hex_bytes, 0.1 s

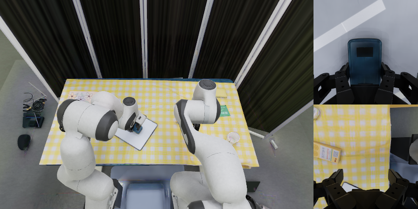R 223 940 466, 1 100 -3, -5 -3 -100, 85. L -127 1217 568, 0 100 0, -48 0 -88, 52. Camera 1243, 2 85 53, 100 -2 0

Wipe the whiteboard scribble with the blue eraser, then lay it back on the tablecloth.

80080080080080080000081D8057FE800800800DBB
